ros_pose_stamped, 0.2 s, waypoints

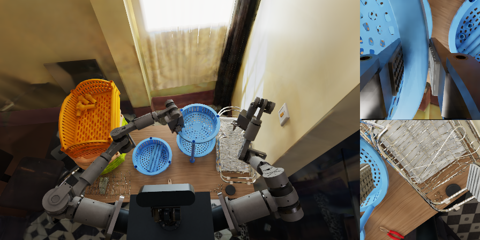R 452 -409 342, -2 2 -100, -69 -72 0, 81. L 494 -27 325, 4 -11 -99, -39 91 -12, 20. Camera -111 -48 1464, 52 1 -86, -3 -100 -3
right_pose: {position: {x: 0.4519, y: -0.4091, z: 0.3423}, orientation: {x: -0.928, y: 0.372, z: 0.013, w: 0.003}}
right_gripper: {position: 0.0806}
left_pose: {position: {x: 0.4936, y: -0.0273, z: 0.3252}, orientation: {x: -0.200, y: 0.978, z: -0.059, w: 0.009}}
left_gripper: {position: 0.0197}

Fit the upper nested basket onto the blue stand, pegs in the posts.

right_pose: {position: {x: 0.4520, y: -0.4091, z: 0.3423}, orientation: {x: -0.928, y: 0.371, z: 0.012, w: 0.003}}
left_pose: {position: {x: 0.4940, y: -0.0267, z: 0.3248}, orientation: {x: -0.206, y: 0.977, z: -0.059, w: 0.011}}
left_gripper: {position: 0.0000}
